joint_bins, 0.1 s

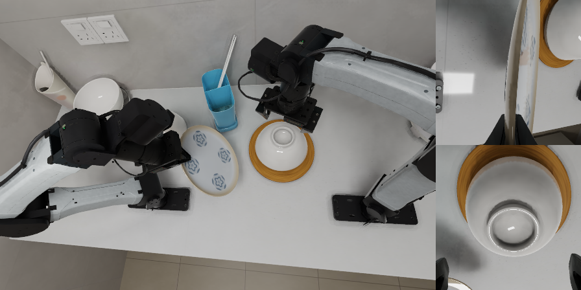R joints 51 95 88 -81 0 76, 188 -72 177, 3 3 -100, -41 -91 -4, 94. L joints -61 43 59 -80 2 -75, 69 173 217, 19 -40 -90, 19 -88 43, 7. Camera -114 -9 727, 39 18 -90, 8 -98 -16

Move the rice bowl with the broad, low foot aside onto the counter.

128 128 128 128 128 129 243 127 127 128 128 128 127 0
